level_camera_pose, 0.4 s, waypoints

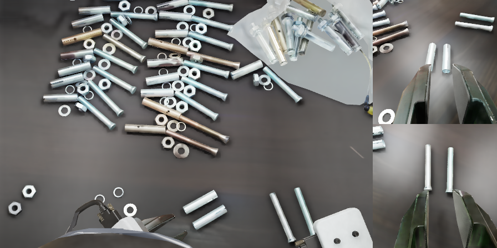R 155 707 79, -23 77 59, 94 3 33, 22. L -15 713 98, 76 40 52, 57 0 -82, 19. Camera 759, 0 95 31, 100 0 0
R539677270477577559594503533022 L496678275576540552557500418019

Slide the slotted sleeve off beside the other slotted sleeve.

R535672278472574561591501541022 L485672275565536567572500430019
